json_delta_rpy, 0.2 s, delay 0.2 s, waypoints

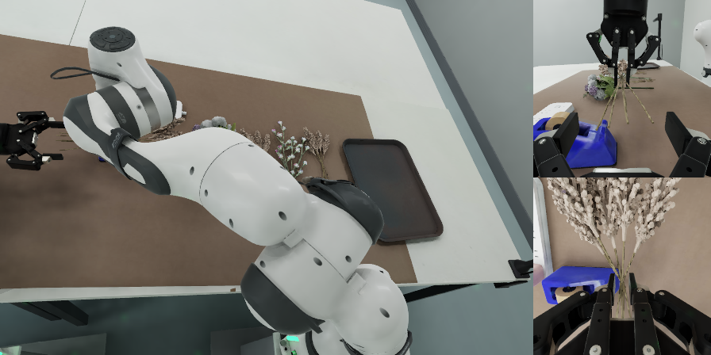R 477 116 127, 11 2 -99, -99 -11 -11, 20. L 463 258 124, 9 -100 0, -99 -9 -7, 88. Camera -36 -5 851, 49 -27 -82, -8 -96 27

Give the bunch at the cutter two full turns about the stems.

{"right": {"position": {"x": -0.3, "y": 0.9, "z": 0.7}, "rotation": {"roll": 0.0, "pitch": -0.1, "yaw": -0.1}, "grip": 0.00}, "left": {"position": {"x": -3.2, "y": -1.9, "z": 2.6}, "rotation": {"roll": 0.0, "pitch": -0.6, "yaw": 1.0}, "grip": 0.54}}
